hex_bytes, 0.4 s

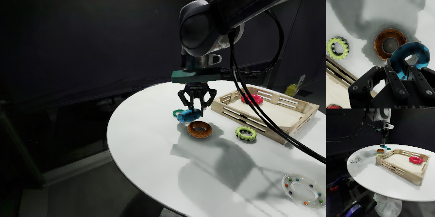R 118 304 503, 9 99 -9, -95 12 30, 30. Camera 365, -2 49 87, 100 4 0

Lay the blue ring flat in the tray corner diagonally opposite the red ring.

69C2F07AE68476749FFFF
